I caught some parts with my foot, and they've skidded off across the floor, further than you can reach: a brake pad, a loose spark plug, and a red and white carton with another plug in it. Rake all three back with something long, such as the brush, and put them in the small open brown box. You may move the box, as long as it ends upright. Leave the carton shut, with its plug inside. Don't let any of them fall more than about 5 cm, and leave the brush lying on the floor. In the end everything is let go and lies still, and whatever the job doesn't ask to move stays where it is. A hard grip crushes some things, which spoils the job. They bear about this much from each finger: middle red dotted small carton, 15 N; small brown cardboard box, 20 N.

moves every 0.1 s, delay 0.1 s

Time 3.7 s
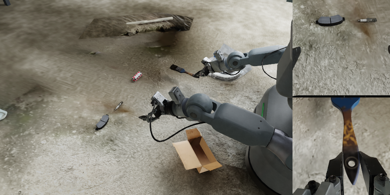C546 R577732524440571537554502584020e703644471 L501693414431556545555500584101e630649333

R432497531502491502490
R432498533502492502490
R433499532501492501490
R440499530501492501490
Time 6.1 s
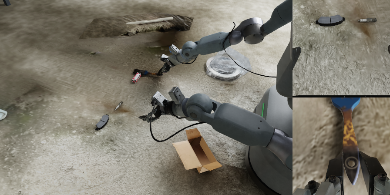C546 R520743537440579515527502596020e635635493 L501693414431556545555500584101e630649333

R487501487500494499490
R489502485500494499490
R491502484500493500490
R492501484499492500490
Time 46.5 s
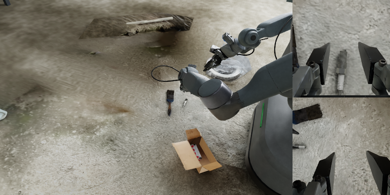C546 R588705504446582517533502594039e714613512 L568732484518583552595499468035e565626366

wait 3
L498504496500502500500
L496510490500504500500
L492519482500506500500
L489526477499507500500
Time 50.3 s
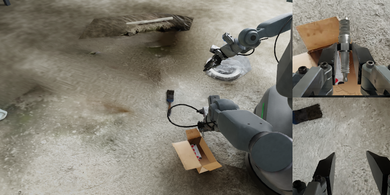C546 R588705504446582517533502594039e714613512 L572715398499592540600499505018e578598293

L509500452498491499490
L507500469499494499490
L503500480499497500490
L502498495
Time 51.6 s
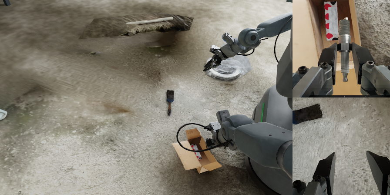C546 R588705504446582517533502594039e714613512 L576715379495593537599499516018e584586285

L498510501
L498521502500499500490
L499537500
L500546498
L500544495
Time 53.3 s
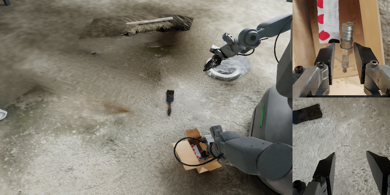C546 R588705504446582517533502594039e714613512 L575740380494593536598499518023e582602293

hold
hold
hold
hold
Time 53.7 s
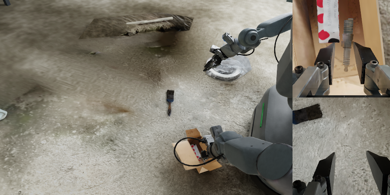C546 R588705504446582517533502594039e714613512 L575740380494593536598499517023e582602293

hold
L500490500
L500480500
L499457502
L498439504
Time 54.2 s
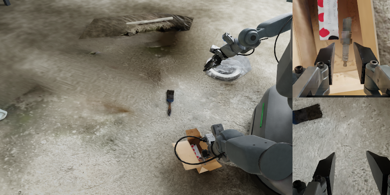C546 R588705504446582517533502594039e714613512 L576735378495593535599499517023e583598290

L489429502502495500500
L482429498503490500500
L469434489502485501505
L463439484502481501505
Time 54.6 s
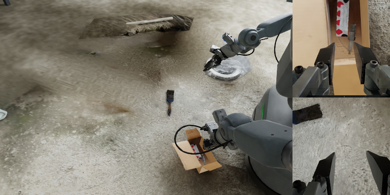C546 R588705504446582517533502594039e714613512 L570709375492593535596498528023e586579282

L453447479501477502508
L449453476501475503506
L443472471501472503509
L439490468501470502506
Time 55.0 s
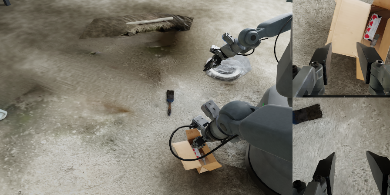C546 R588705504446582517533502594039e714613512 L551689365479593531580498560032e592563278

L438510464500470502509
L437522464500470503506
L441531465500470502508
L442535464499471501506
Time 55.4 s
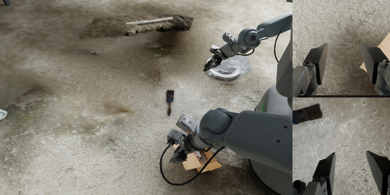C546 R588705504446582517533502594039e714613512 L527694352466592520546498589041e590568279

L443537464499471501508
L441536464499471502506
L441536463499471502508e487546519
L441535462499470502506e488549523
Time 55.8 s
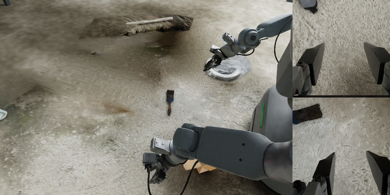C546 R588705504446582517533502594039e714613512 L505710339460592504506499600050e582583286

L444536460499470502509
L444536460499470502506
L448531464499473502507
L453527465499475501505
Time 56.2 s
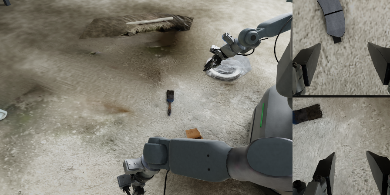C546 R588705504446582517533502594039e714613512 L483725326460591487466499594059e575603298

L468517472499482501500
L480509479498488501500
L491504488499494500500
L497501497
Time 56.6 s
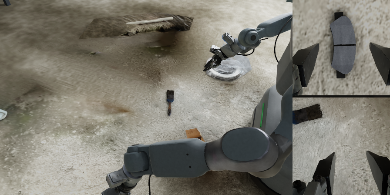C546 R588705504446582517533502594039e714613512 L471732317463590477447500585062e569612312

L499499498
hold
hold
L499510499
L500521498
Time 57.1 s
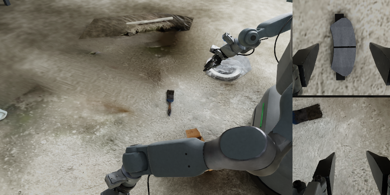C546 R588705504446582517533502594039e714613512 L471733317463590477446499584062e568613314

L502528497
L502530495
L501524494
L502518494
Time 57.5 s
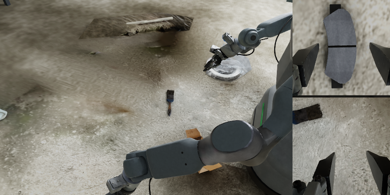C546 R588705504446582517533502594039e714613512 L471744318463590478446498584062e567618322

L500508494499500500467
L500503496499500500467
L499500497499500500477
L500500499500500500485
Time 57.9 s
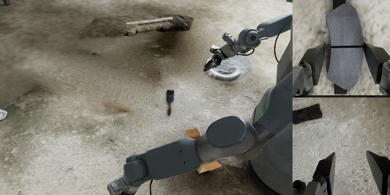C546 R588705504446582517533502594039e714613512 L471747316464590478446499584046e566620327

L500500499500500500484
L500500499500500500484
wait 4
L500490500
L500481500
L503465505500503501490
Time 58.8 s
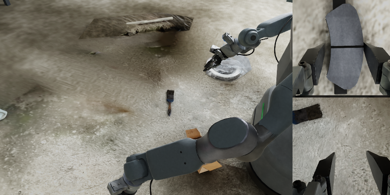C546 R588705504446582517533502594039e714613512 L472745316464590477446500584046e567618323

L510456514501507501490
L528463531502518501490
L545474545502526500490
L560485551501530499490
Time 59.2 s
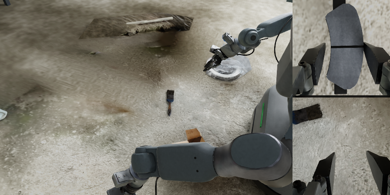C546 R588705504446582517533502594039e714613512 L479730319460590482459500591046e574607304

L562486551501531499490e524474465
L563486548501531499490e521475471
L561485548502531499490
L561485546502531499490
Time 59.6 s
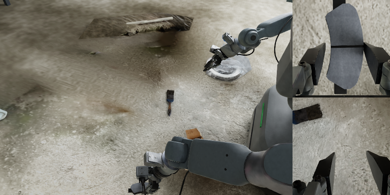C546 R588705504446582517533502594039e714613512 L503724338456590501503500600046e582596290

L563486545501530499490
L563487544501530499490
L563486545501530499490
L562487543501530499490
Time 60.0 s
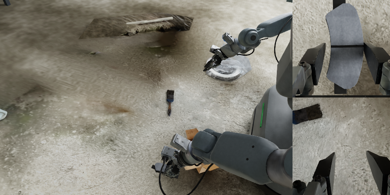C546 R588705504446582517533502594039e714613512 L531718357463590522551500586046e586587284

L563489544501530499490
L563492543501530499490
L563494543501530499490
L556497538501526499490
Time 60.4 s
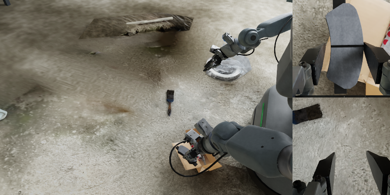C546 R588705504446582517533502594039e714613512 L553716372475590534581500559046e586585283

L550499536502523499490e502515503
L533499525501516500490e503513502
L520498517501509500490
L507497510501504500490
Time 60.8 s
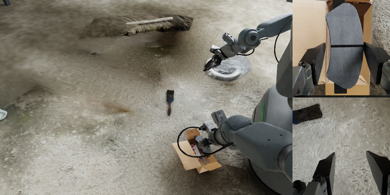C546 R588705504446582517533502594039e714613512 L570716383486591540594499534046e587589284

L503498506
L500498503
L500498503
L500498503
L500498503
L500498503
L500499502
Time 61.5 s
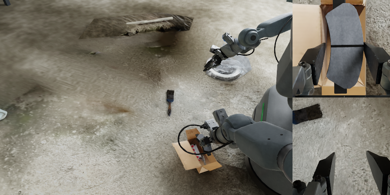C546 R588705504446582517533502594039e714613512 L572715384487590541595499531046e587590285

hold
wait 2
L499508501
L499517501
L500531497
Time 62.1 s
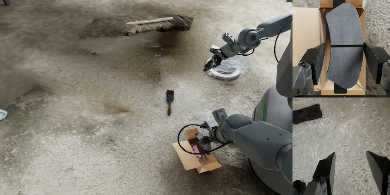C546 R588705504446582517533502594039e714613512 L571717386487590542595499531046e586592285

L501540495
L501537494
L500530494
L499523495
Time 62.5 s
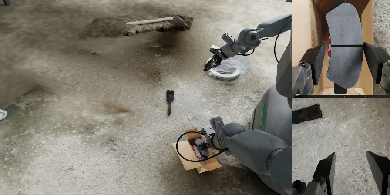C546 R588705504446582517533502594039e714613512 L571730386487590542595499531046e586600289

L500518496
L500511496499500500514
L501505496499500500507
L501502497
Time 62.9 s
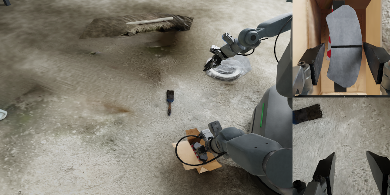C546 R588705504446582517533502594039e714613512 L571735386487590542595499532050e587604291

L501502496
L501502496
L501502496
L501502497
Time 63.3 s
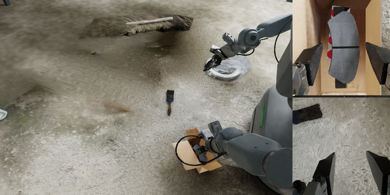C546 R588705504446582517533502594039e714613512 L571735386487590542595499532053e587604291

L500502497
L500501498
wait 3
L500493500
L500485500
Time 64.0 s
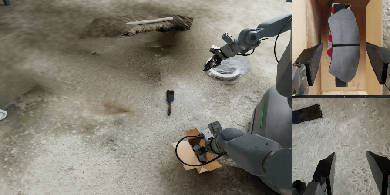C546 R588705504446582517533502594039e714613512 L572735385487590541595499532053e587603290

L499465502
L498448504
L492438507
L487436508
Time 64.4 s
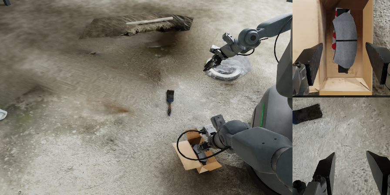C546 R588705504446582517533502594039e714613512 L571721383488591540595499532053e586594286

L477449507
L472463507
L475480504
L480491503
